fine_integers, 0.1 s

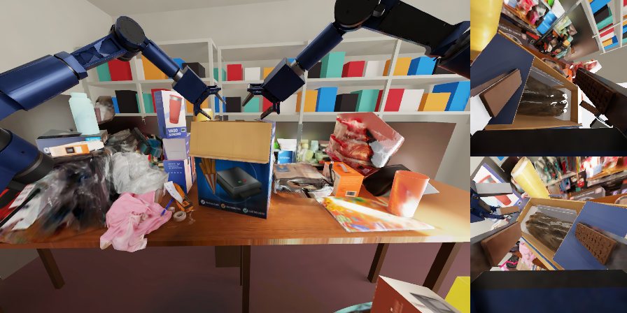R 566 -72 403, 59 56 -59, 25 -81 -52, 75. L 646 58 406, 55 -60 -58, -6 -72 69, 75. Base. Camera 2 1 401, 96 -2 -28, -2 -100 -1
56650,-7188,40348,-23583,-707,-8976,7525,64579,5808,40641,22745,2076,7176,7536,0,0,0

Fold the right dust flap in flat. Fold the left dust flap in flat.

56615,-7114,40164,-23585,-714,-8977,7525,64563,5770,40485,22751,2068,7171,7536,0,-1,0
